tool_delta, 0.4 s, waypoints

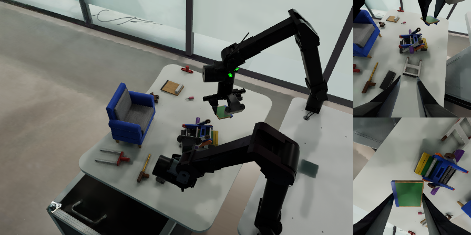R 176 912 847, -1 99 -14, -96 -5 -29, 59. L 40 895 600, 15 64 75, 98 0 -19, 32. Camera 1024, 0 75 66, 100 0 0

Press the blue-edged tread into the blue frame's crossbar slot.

R532535493501504526459 L500500500500500500501
